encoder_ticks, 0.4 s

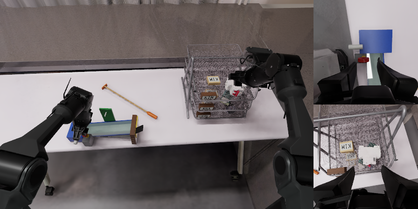R joints -10 100 -104 3 65 -2, 458 -359 262, 52 -6 -85, -12 -99 0, 59. L joints -15 108 -81 14 68 -104, 368 269 111, 5 23 -97, 99 -11 3, 45. Camera 7 -2 773, 57 -4 -82, -4 -100 1
1937,3189,863,2080,2786,2021,59,1873,3274,1131,2212,2822,870,45

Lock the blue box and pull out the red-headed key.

1937,3189,863,2080,2786,2021,60,1873,3288,1191,2218,2768,854,46
